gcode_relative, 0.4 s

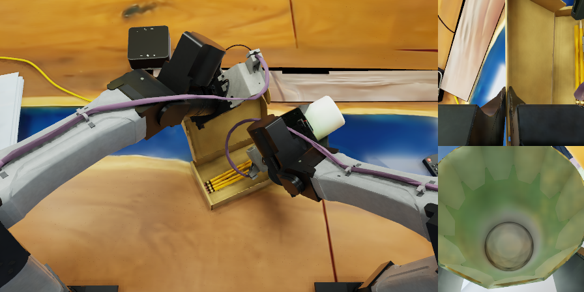R 359 -220 132, 77 -37 -52, 63 55 54, 82. L 368 1 190, 52 -48 -71, -85 -38 -36, 2. Camera -7 1 729, 46 -1 -89, -1 -100 1

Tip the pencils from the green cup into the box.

T1 G91 G1 X-1.0 Y0.0 Z-0.2 A0.0 B0.0 C0.0 S77.4
T2 G91 G1 X0.0 Y0.0 Z0.0 A0.0 B0.0 C0.0 S0.0
